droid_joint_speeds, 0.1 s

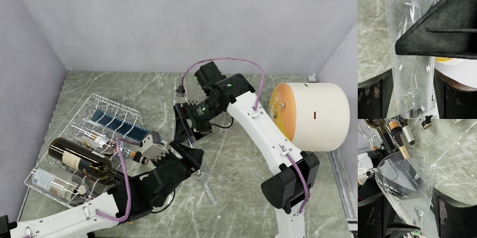R joints 32 125 129 -79 -43 8, 298 24 226, -19 69 -70, 42 -59 -69, 61. L joints -62 73 50 -5 -34 -78, 254 -5 220, 85 -35 -40, 13 -59 80, 61. Camera -14 12 900, 50 3 -87, 4 -100 -2

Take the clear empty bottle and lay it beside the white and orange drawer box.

[0.00, -0.01, 0.00, 0.01, 0.01, 0.00, 0.77, -0.01, -0.01, 0.00, 0.00, 0.01, -0.01, 0.68]
